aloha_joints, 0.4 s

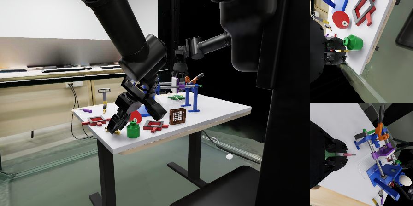R joints 105 -153 -89 -52 -19 -22 78, 473 -92 75, -33 41 -85, 76 65 1, 12. L joints -41 99 -105 -136 -83 22 -47, 247 413 23, 49 21 -84, -40 92 0, 7. Camera -407 690 313, 79 -55 -26, -57 -82 0
[-0.708, 1.724, -1.828, -2.367, -1.455, 0.380, -0.829, 0.09, 1.841, -2.668, -1.552, -0.916, -0.326, -0.376, 1.368, 0.14]

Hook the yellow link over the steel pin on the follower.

[-0.817, 1.854, -1.655, -2.593, -1.183, 0.202, -0.945, 0.00, 1.841, -2.668, -1.552, -0.916, -0.326, -0.376, 1.368, 0.00]
